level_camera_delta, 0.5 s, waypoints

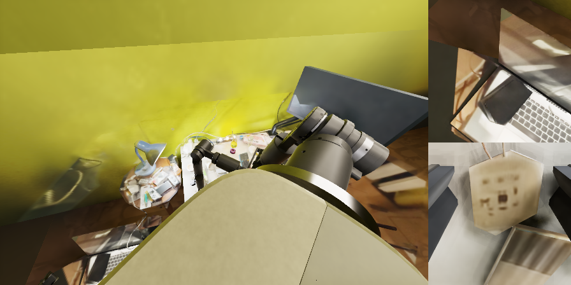R -78 860 419, 0 100 0, -20 0 98, 51. L -674 778 -7, -56 68 48, 66 0 75, 78. Base. Head -49 46. Camera 876, 0 72 70, 100 0 0

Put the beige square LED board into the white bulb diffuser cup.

R502494498499500500477 L500500500500500500500 B500500500
